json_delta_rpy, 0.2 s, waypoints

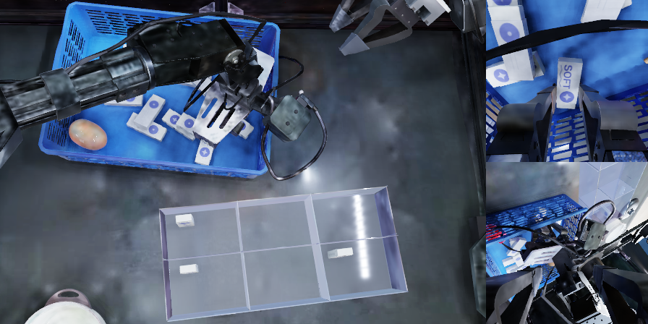R 293 -151 210, -45 61 -65, -84 -4 54, 49. L 243 -24 19, -11 -13 -99, 84 -54 -2, 19. Camera 1 0 729, 24 -4 -97, -1 -100 4

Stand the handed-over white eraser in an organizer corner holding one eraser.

{"right": {"position": {"x": 1.0, "y": -3.6, "z": 5.4}, "rotation": {"roll": 6.5, "pitch": -11.0, "yaw": 7.0}, "grip": 0.77}, "left": {"position": {"x": 3.9, "y": -4.6, "z": 64.6}, "rotation": {"roll": -2.2, "pitch": -0.7, "yaw": 0.5}, "grip": 0.00}}
